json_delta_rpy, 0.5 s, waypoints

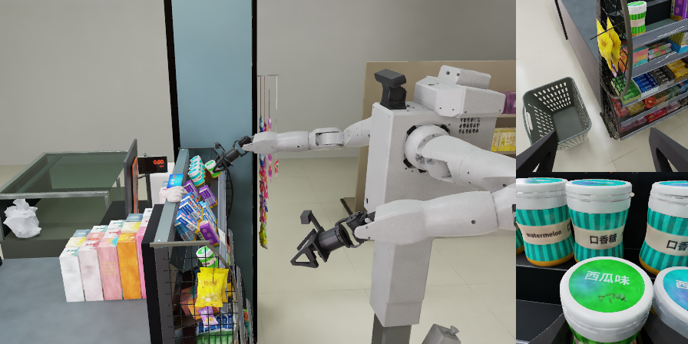R 721 -676 66, 81 9 -58, 9 -100 -4, 47. L 508 397 176, 73 -37 -57, -45 -89 0, 73. Base. Camera 759 1518 846, -11 -93 -34, -99 12 0

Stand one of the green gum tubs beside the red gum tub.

{"right": {"position": {"x": 6.8, "y": -3.4, "z": -10.9}, "rotation": {"roll": 0.1, "pitch": -0.9, "yaw": -0.5}, "grip": 0.45}, "left": {"position": {"x": 0.0, "y": -0.1, "z": -0.1}, "rotation": {"roll": 0.1, "pitch": 0.0, "yaw": 0.0}, "grip": 0.83}, "base": {"forward": 0.0, "left": 0.0, "turn_left": 0.1}}
